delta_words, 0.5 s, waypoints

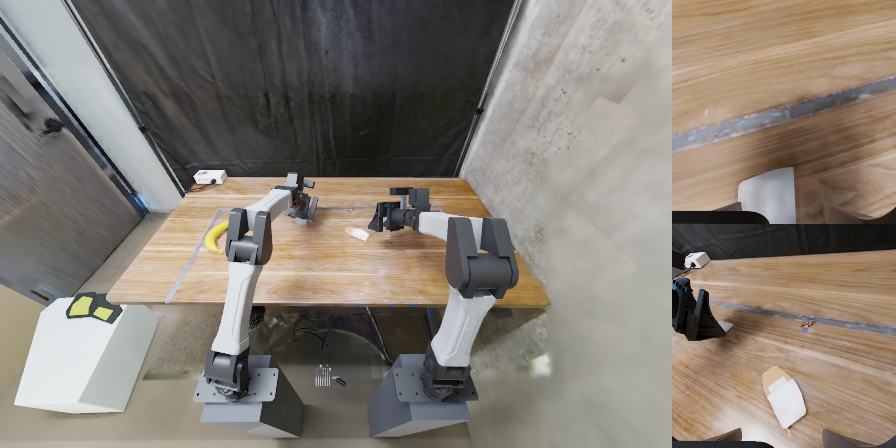R 157 604 596, -57 50 65, 82 33 47, 74. L -144 673 710, 13 78 61, 96 4 -26, 74. Camera 700, 0 70 71, 100 0 0

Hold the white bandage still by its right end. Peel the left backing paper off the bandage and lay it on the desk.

R right 5 down 4 near 11 tipright 1 open 1 L left 8 up 62 near 29 tipaway 1
